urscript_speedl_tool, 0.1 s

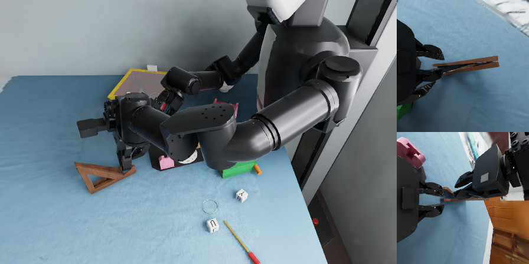R -249 683 603, -59 53 -60, -72 0 70, 21. L -258 671 537, -20 97 -11, -48 0 88, 24. Camera 724, 0 68 73, 100 0 0

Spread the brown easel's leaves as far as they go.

speedl(in_tool([-0.005, 0.007, 0.030, 0.00, 0.00, 0.00]), a=5) # right
rq_move(197) # right
speedl(in_tool([0.007, 0.003, 0.027, 0.06, 0.01, -0.22]), a=5) # left
rq_move(193) # left
